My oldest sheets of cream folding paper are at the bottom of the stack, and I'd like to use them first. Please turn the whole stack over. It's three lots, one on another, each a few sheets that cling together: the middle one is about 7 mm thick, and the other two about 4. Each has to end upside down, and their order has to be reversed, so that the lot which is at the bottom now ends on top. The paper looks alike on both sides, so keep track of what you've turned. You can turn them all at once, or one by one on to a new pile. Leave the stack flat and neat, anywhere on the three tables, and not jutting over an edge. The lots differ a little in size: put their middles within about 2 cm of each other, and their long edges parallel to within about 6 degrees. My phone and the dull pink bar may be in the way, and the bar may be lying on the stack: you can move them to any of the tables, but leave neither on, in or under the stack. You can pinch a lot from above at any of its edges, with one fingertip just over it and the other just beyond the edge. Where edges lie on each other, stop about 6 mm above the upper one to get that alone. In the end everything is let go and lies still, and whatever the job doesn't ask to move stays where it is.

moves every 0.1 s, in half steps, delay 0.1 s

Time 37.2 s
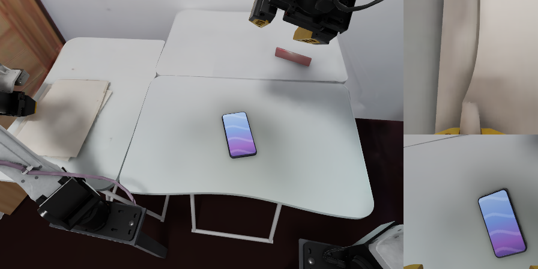C558 R527562336481583552593533481052 L362637365509587548599498485008

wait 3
L500480500501500502493
L501462502499500504493
L502420501501500510493
L502378506505502517493
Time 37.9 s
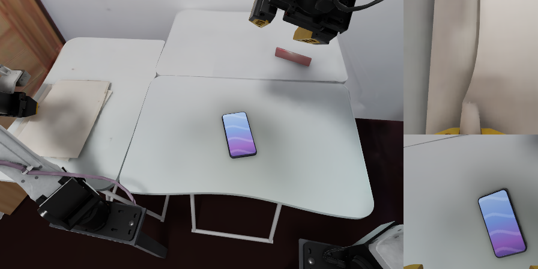C558 R527562336481583552593533481052 L365636364512588545599495485008

L498342513509502524493
L495326520513502530493
L509332516512502528493
L517340510510502526493
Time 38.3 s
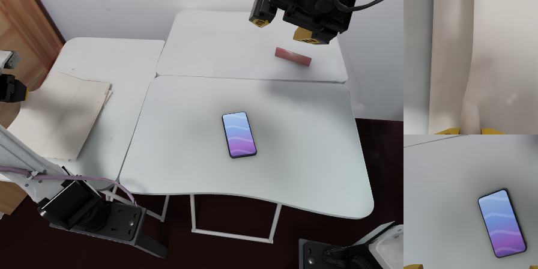C558 R527562336481583552593533481052 L368615365505588547598504483008

L528354504509500524493
L532362503509500523493
L539376499507500517493
L541388499508498512493
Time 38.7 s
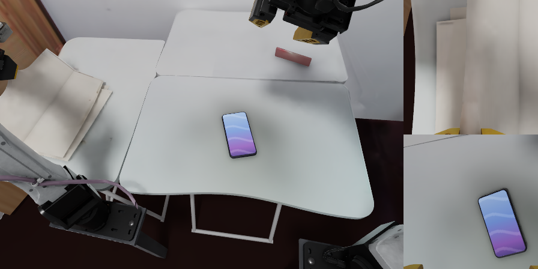C558 R527562336481583552593533481052 L376598365500588547597510480008

L556412492507498510493
L573432485507496509493
L586452480506496507493
L592474472502494501493
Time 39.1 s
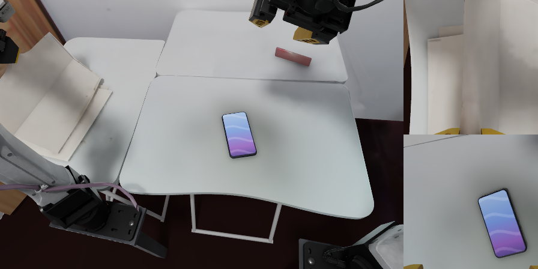C558 R527562336481583552593533481052 L388588365498586550597515478008

L587490471499492498493
L582494474499492498493
L578498474499492498493
L576500476502490499493
